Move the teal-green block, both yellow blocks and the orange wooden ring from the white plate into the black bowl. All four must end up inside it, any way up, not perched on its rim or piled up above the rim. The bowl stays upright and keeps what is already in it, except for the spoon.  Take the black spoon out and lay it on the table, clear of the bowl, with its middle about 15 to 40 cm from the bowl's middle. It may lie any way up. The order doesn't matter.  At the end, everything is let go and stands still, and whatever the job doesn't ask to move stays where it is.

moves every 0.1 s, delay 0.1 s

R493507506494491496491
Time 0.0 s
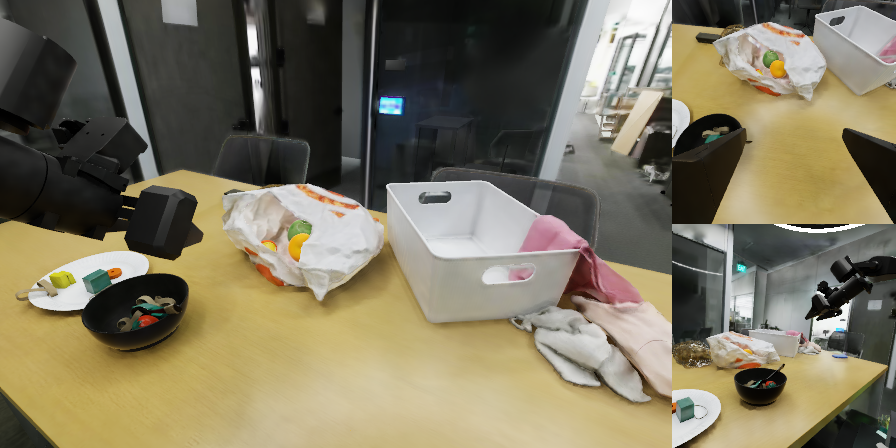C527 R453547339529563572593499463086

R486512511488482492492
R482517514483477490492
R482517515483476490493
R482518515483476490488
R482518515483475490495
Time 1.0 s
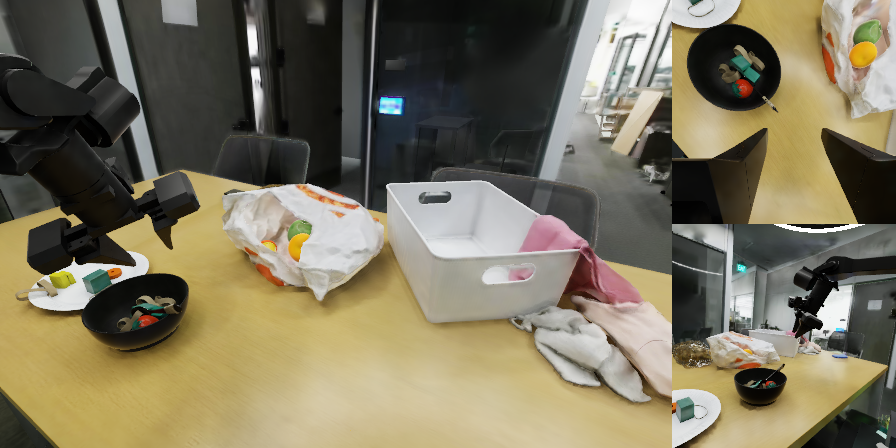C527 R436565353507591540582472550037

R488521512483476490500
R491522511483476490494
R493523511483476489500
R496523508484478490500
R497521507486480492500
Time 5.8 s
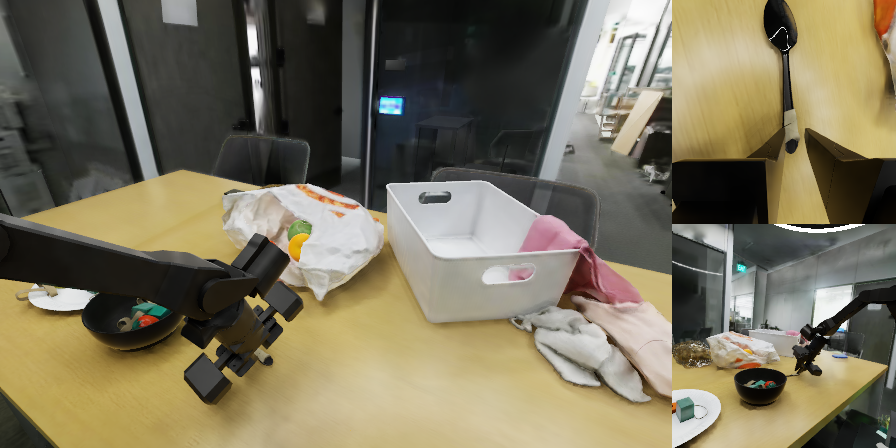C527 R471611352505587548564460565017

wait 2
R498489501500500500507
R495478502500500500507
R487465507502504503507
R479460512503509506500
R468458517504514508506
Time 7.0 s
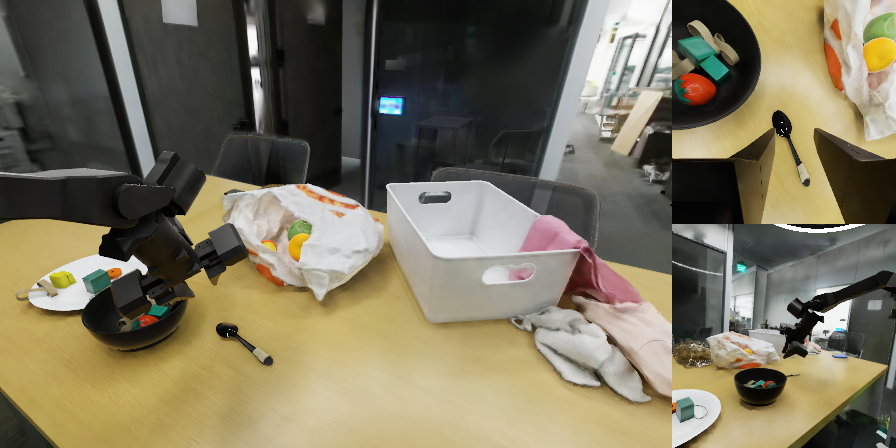C527 R441586365505584553588471538035

R441502520504514509506
R440503520504514509500
R441504520504515509506
R441503520504515509500
R441503521504515509506
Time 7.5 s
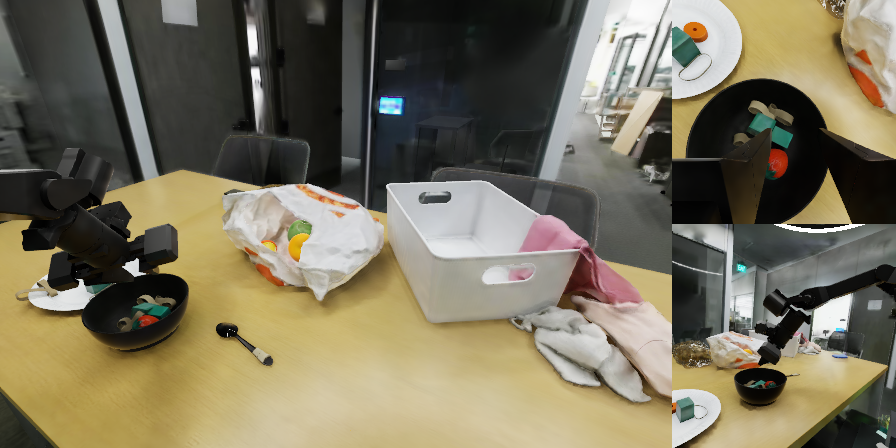C527 R411588375507582557598482513044

R441504522504515509500
R442506523504515509506
R442508524504515509500
R445510525504514509506
R448511526504514509500
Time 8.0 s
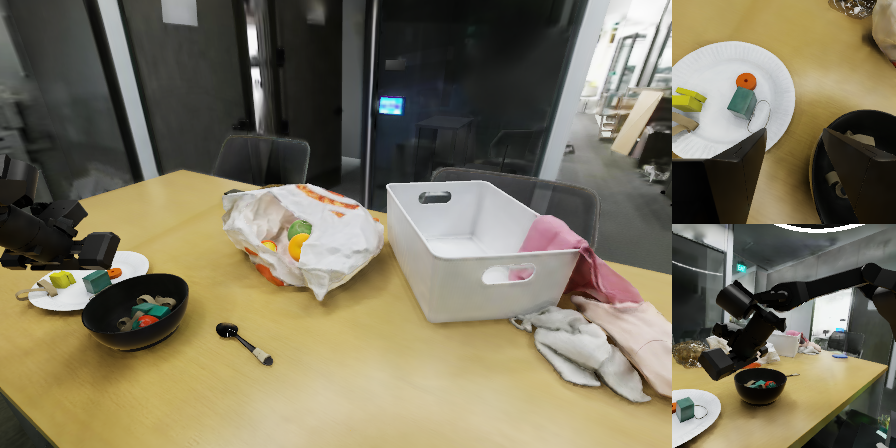C527 R381591387511579560599497486051

R461508520503511507500
R474506513502507504500
R489503506501503502500
R497501502
hold
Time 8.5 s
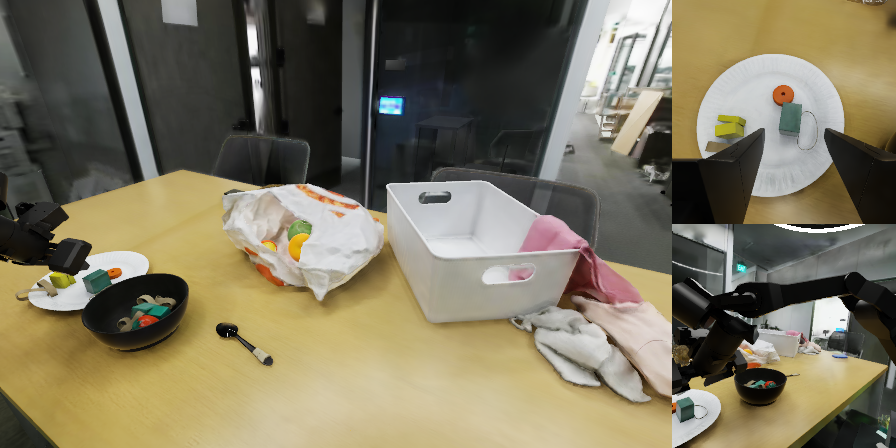C527 R370595393513578561597503476053

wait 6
R501513507499502500500
R501525513499504500500
R503530516500503499495
R503527516500501500495
R502521514
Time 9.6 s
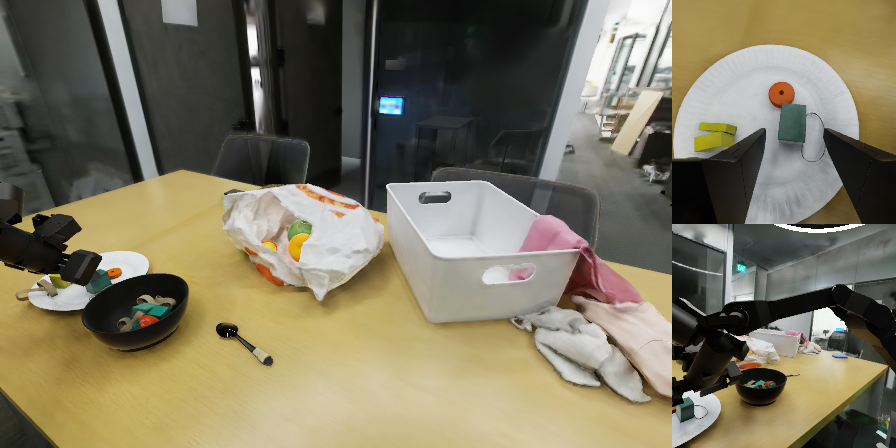C527 R370605399515579560596503472045

R503517511
R501508506500499500463
R500501502501499500463
R500499500501500500477
R499499500500500500490
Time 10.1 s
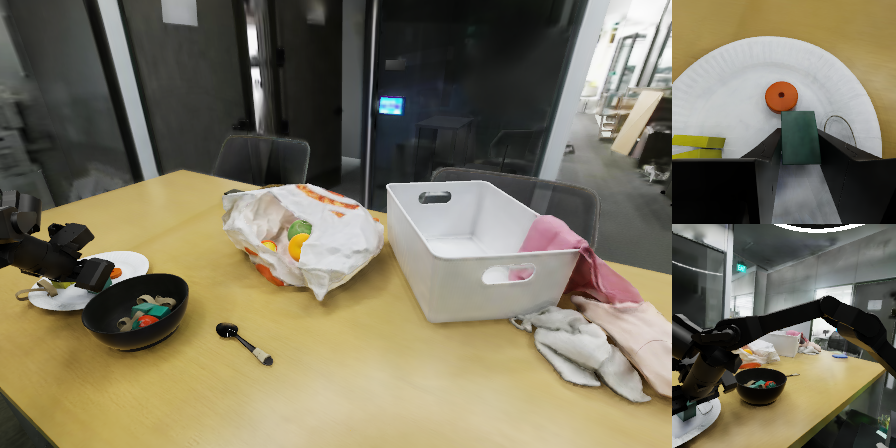C527 R371610401515579560596504472023

R500499500500500499490
R500498500500500500490
hold
hold
hold
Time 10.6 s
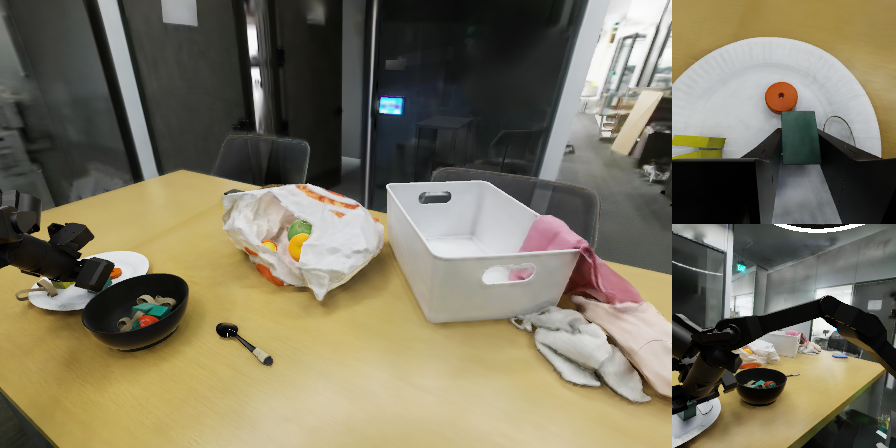C527 R371609401515579560596503472023

hold
R500489500
R500479500
R502469497499499500490
R504465493
R514467480494497500490
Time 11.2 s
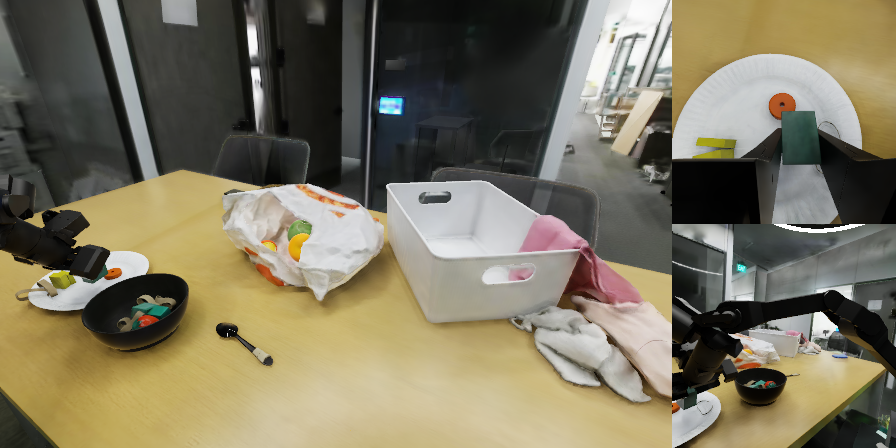C527 R372599400514579559596503473023

R522468469491496500490
R531474461489495501490
R535482460488495501490
R541492460488494501490
R543496461489494501490
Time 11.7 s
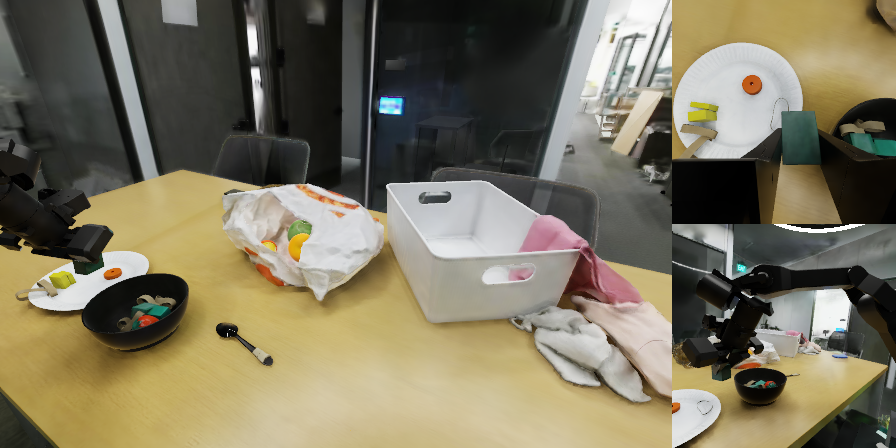C527 R387586383509589545598500480023

R542503463489495501490
R540506465490496500490
R530507474492496500490
R520506482495497500490
R508503491497498501490
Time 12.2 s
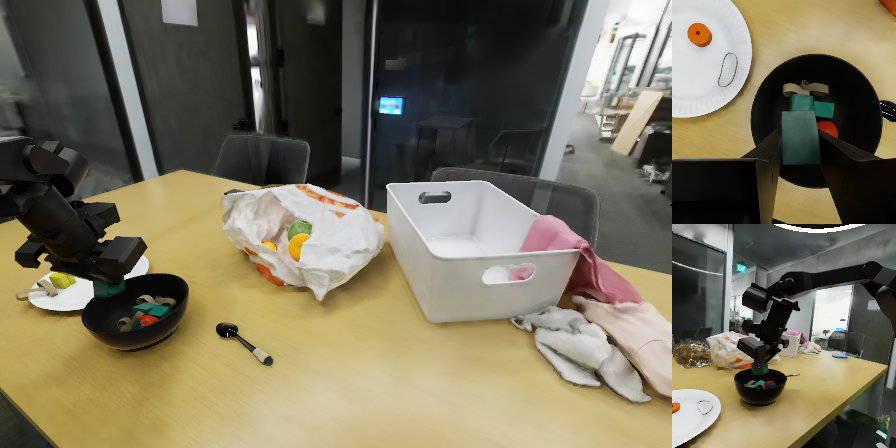C527 R405588368505595532599499487023

R502502497
hold
hold
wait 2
R498513502
R498526503
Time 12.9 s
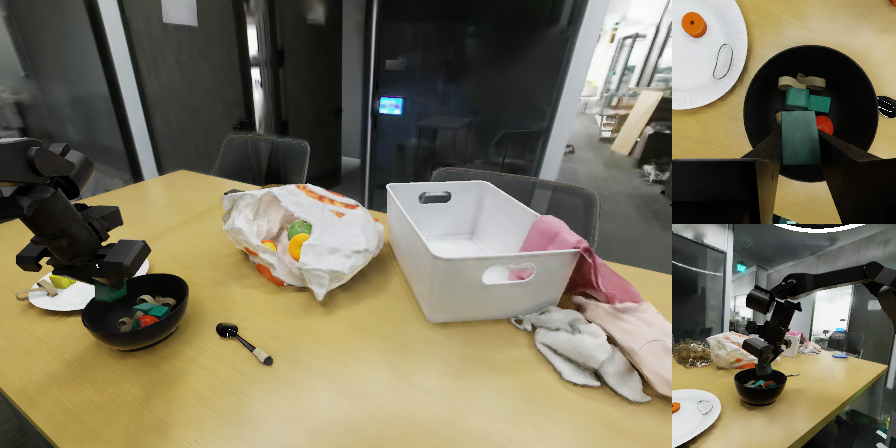C527 R405590367505595531599499488023

R497531504500501500490
R497526505
R499522504
R500519503
R499509501500500500514
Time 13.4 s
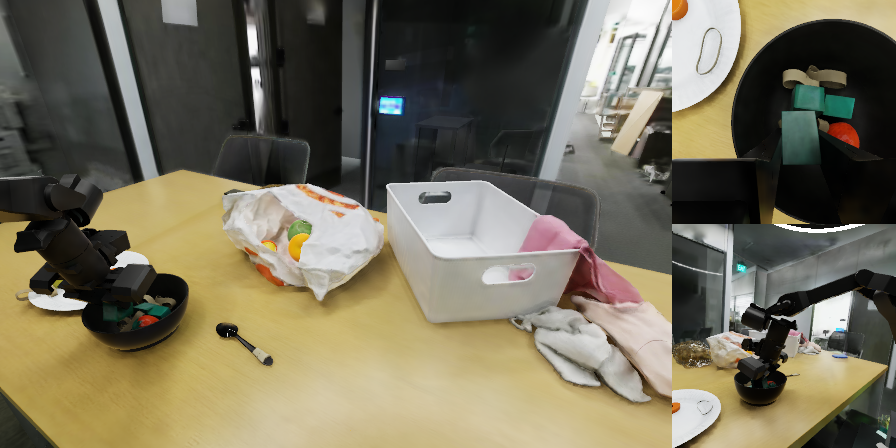C527 R404602369504595531599500487023

R500502500500500500514
R501498500501500500510
R500500500
hold
hold
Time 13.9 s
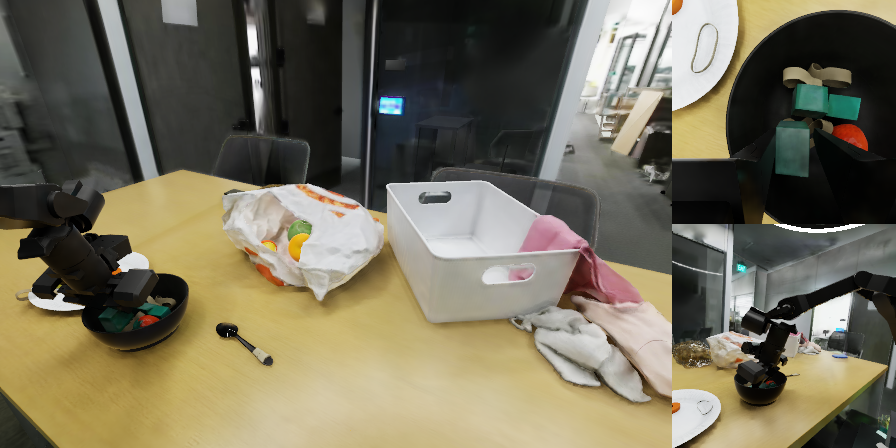C527 R404603369504595531599500487033

hold
R500488498
R500475497
R493460499505499500500
R487453500509498500500
R466468510513497500508
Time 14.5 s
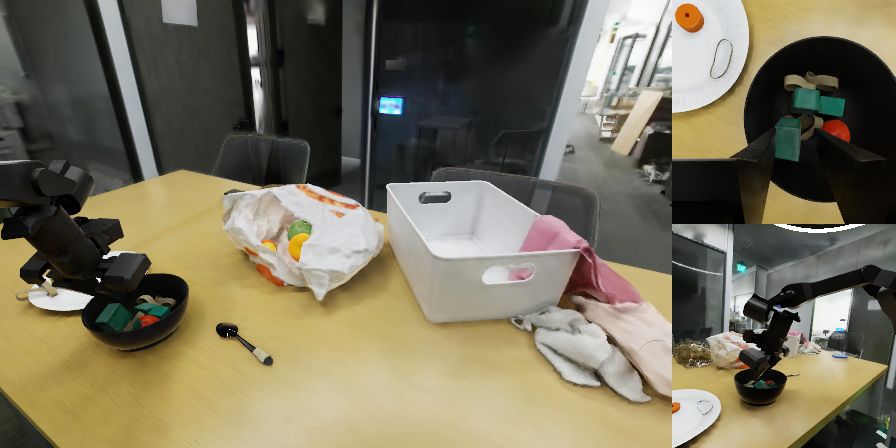C527 R402592368504594535599500488033

R448486520514497500508
R438499524514496501506
R438499525514497501500
R440500526513497501505
R440502527513497500505
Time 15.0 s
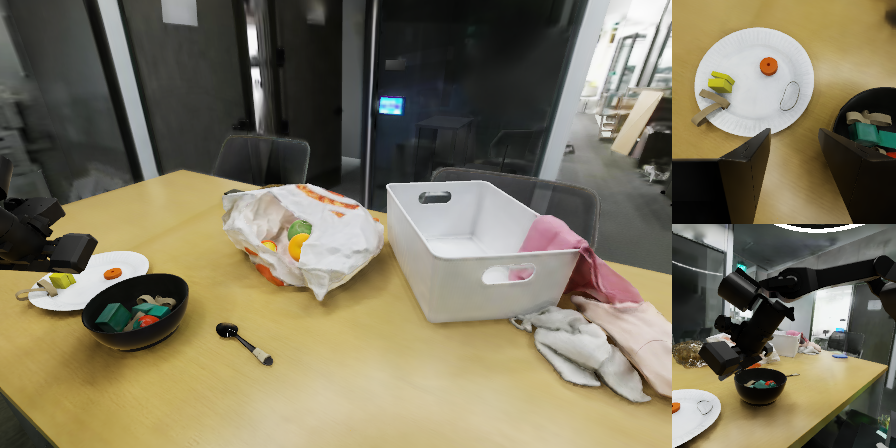C527 R376587378501583556600502495044

R445507529513497500506
R447509531513498501500
R460509525510498501500
R473507518507498500500
R488503509504499500500
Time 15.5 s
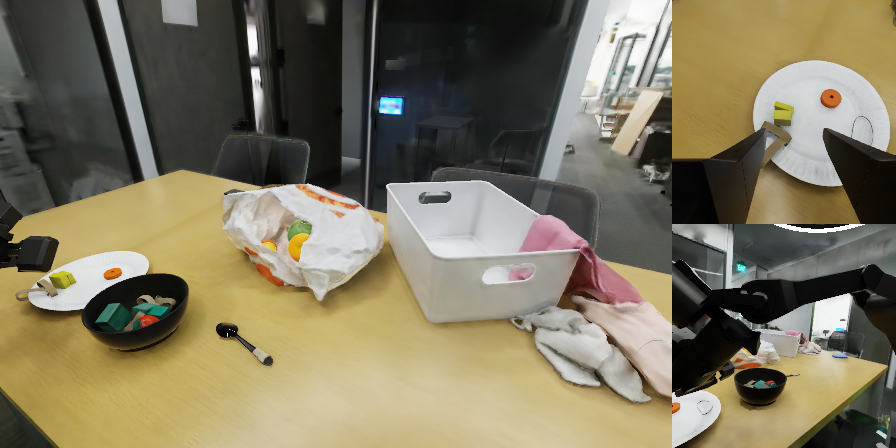C527 R351593392497570571600503500051

R495500503
hold
hold
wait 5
R500508506500501500500
R499516511500502500500
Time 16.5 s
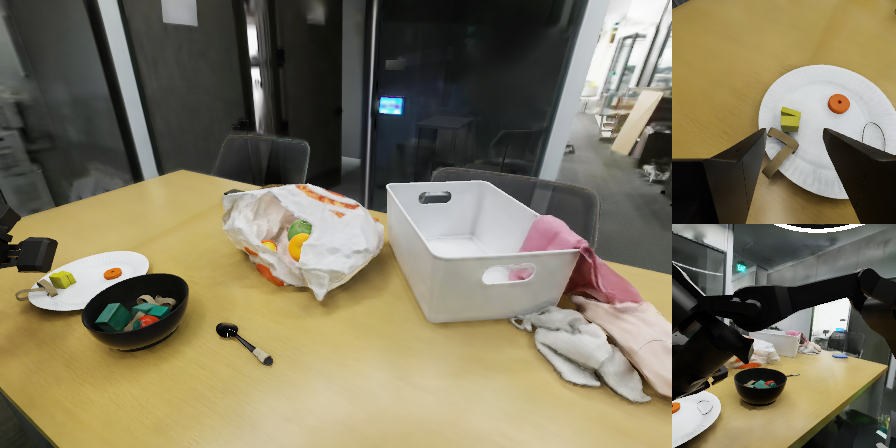C527 R349593394497569572600503501051

R498524515499502500495
R499528518499501500495
R500520517
R500517513
R499512510
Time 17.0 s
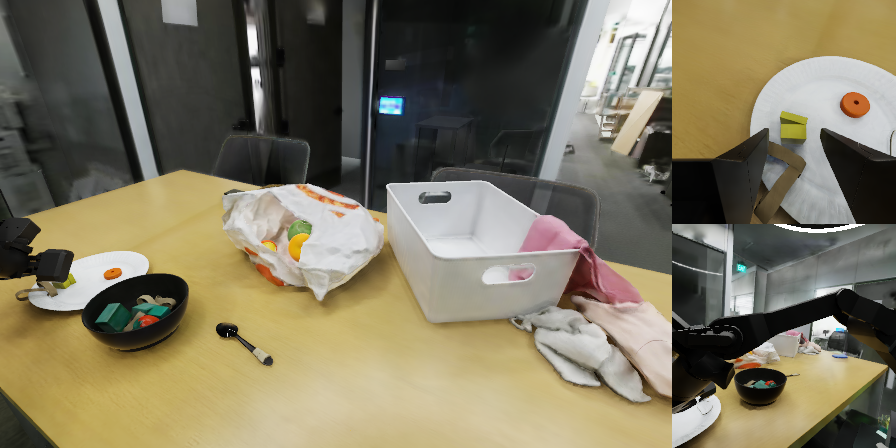C527 R349604401499569572600504498046

R500512509
R500507505500500500465
R500502502500500500465
R500500500500500500479
R501501500500500500490
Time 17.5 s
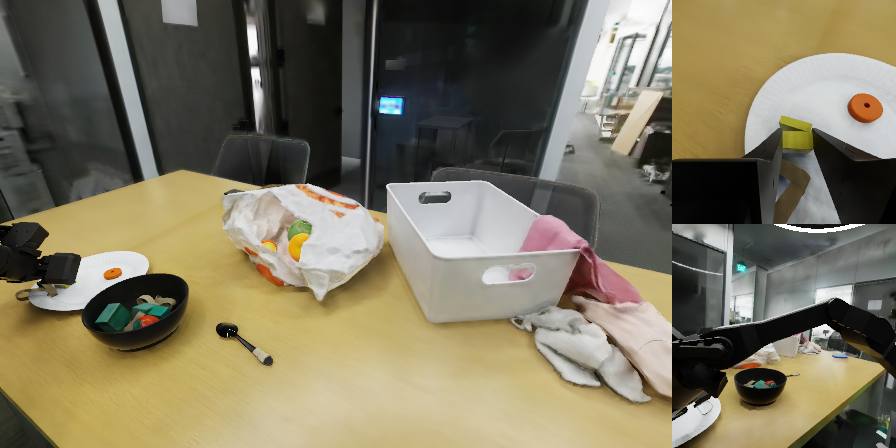C527 R349607403499569572600504498022

R500501499500500500490
R501501500500500500490
hold
hold
R499487500
R499475500
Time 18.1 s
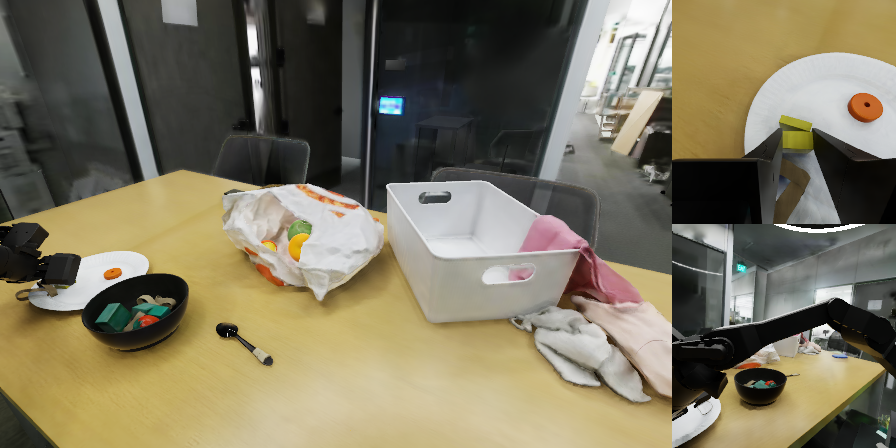C527 R349606403499569572600504498022

R507466494499499499490
R513466486497498499490
R527469473494496499490
R538472464492495498490
R548482460492494498490
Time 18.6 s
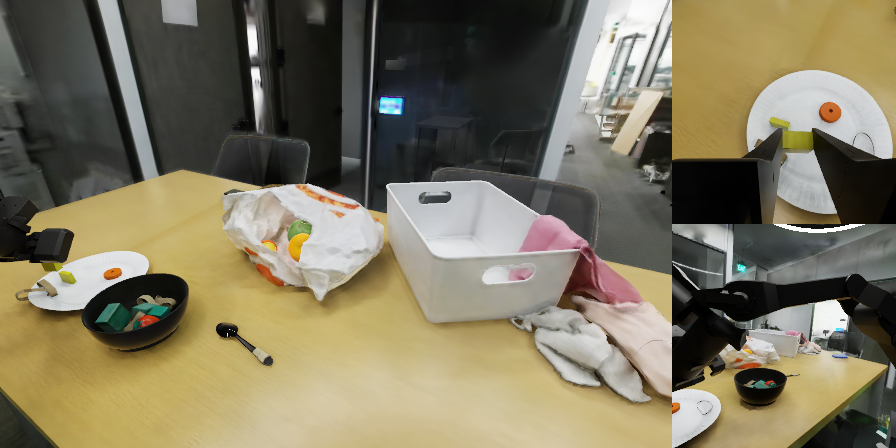C527 R358589394496574567600502503022

R551489461492493498490
R554496462491494498490
R555498463491494498490
R555501463492494497490
R555501464492494497490
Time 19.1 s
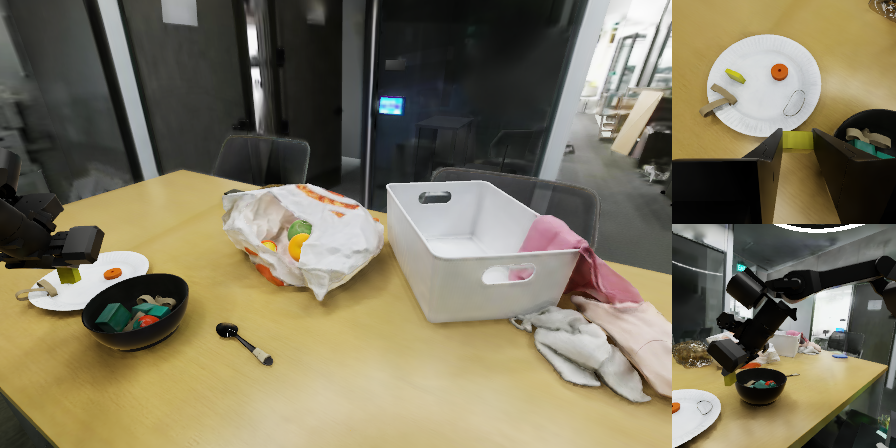C527 R385585375492583555599500513022

R553503464492494498490
R551506465492493499490
R539508473493495499490
R527507481495497499490
R512503491
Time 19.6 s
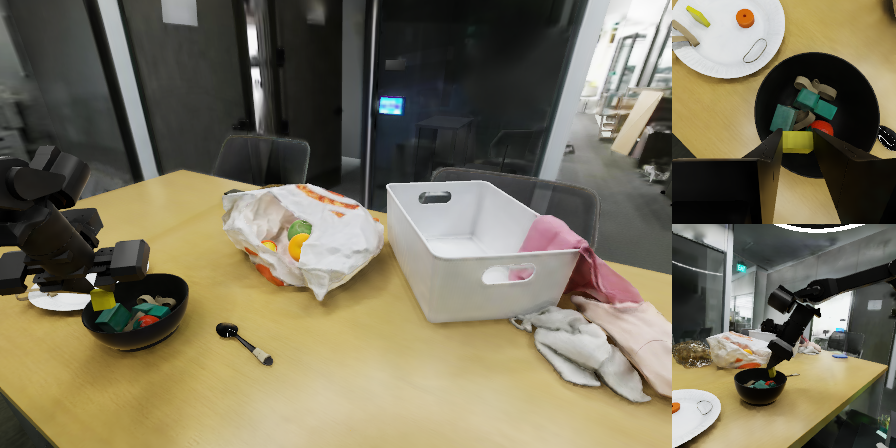C527 R407587360490589544598500522022

R504501497
hold
hold
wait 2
R504500499500511500490
R509501498501522500490
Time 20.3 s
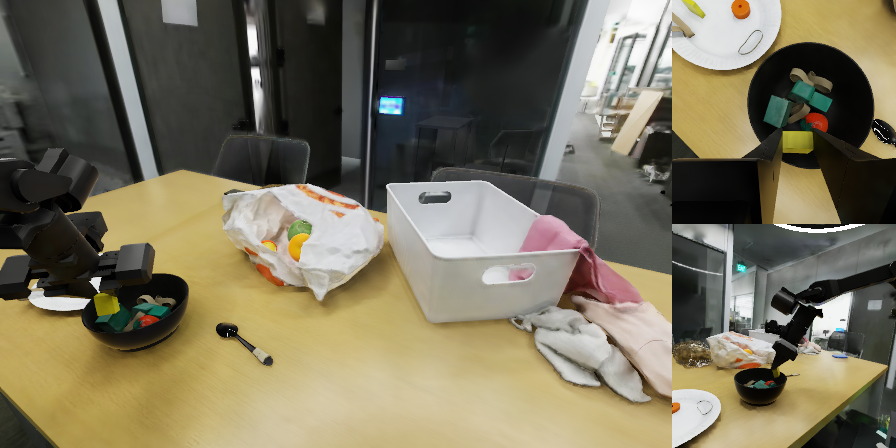C527 R408587359491590543598501519022

R510504497500526500490
R510505498500524500490
R506515501500513499490
R504525502500504499490
R502527502
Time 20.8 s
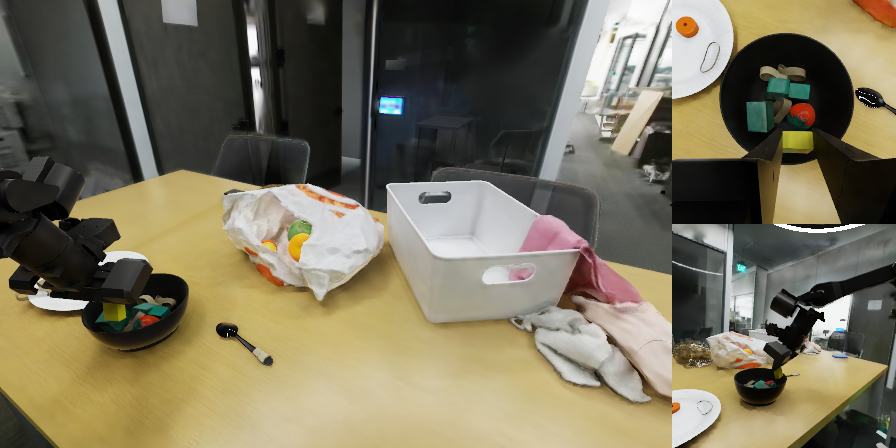C527 R412592359506589544599499488022

R501523502
R500519502
R500518502
R500509501500500500514
R501503499499500500514
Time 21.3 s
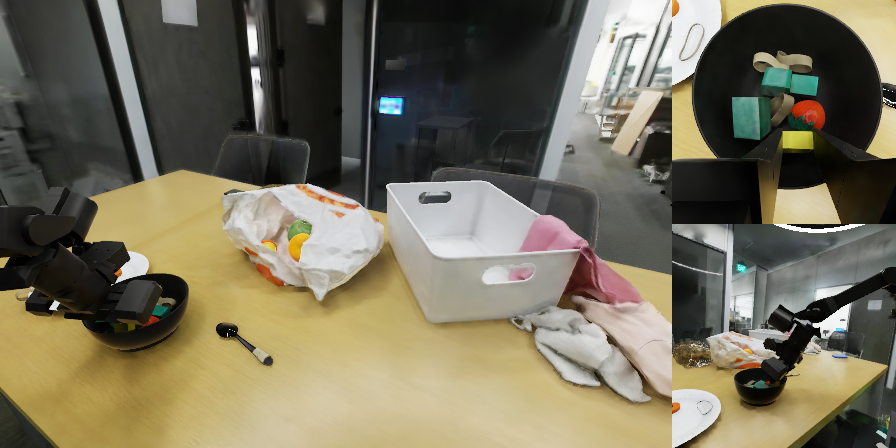C527 R412600360506589545599499488023

R501500500499500500510
hold
hold
hold
hold
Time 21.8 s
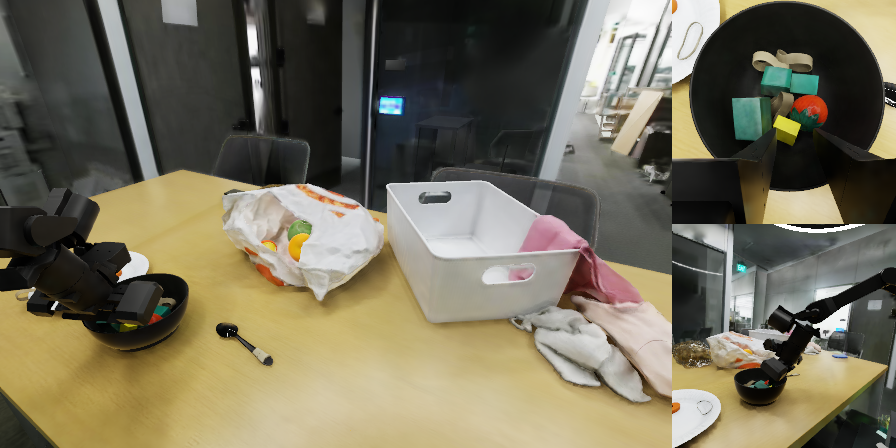C527 R412601360506590544599499488032

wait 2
R499488497
R499476495
R491464499504500501505
R483460502508499501505
R465476515510499501507
R450493526510498501505
